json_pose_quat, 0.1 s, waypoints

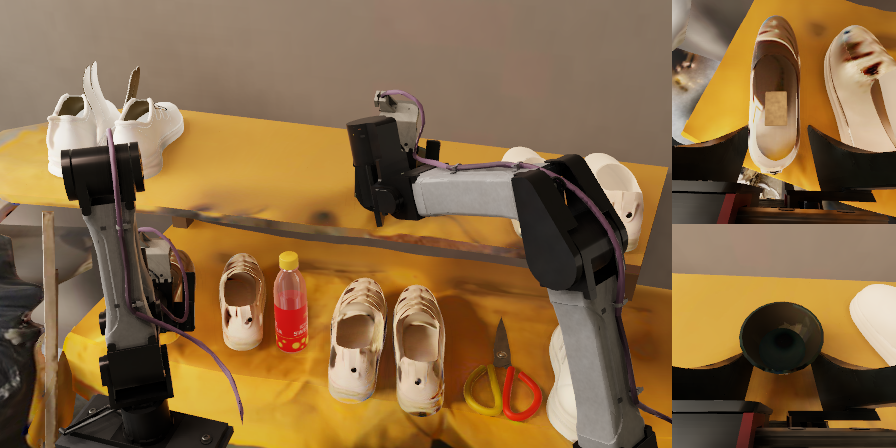R 426 43 284, 98 -3 -20, -2 -100 4, 81. L 275 436 32, 85 23 -48, 27 -96 1, 87. Camera -592 -130 827, 82 23 -52, 27 -96 0
{"right": {"position": [0.426, 0.043, 0.284], "rotation": [0.023, 0.774, 0.006, 0.632], "gripper": 0.081}, "left": {"position": [0.275, 0.436, 0.032], "rotation": [0.066, -0.852, -0.120, -0.505], "gripper": 0.087}}

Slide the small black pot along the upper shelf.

{"right": {"position": [0.402, 0.036, 0.286], "rotation": [0.009, 0.770, -0.005, 0.638], "gripper": 0.060}, "left": {"rotation": [0.068, -0.852, -0.122, -0.505]}}
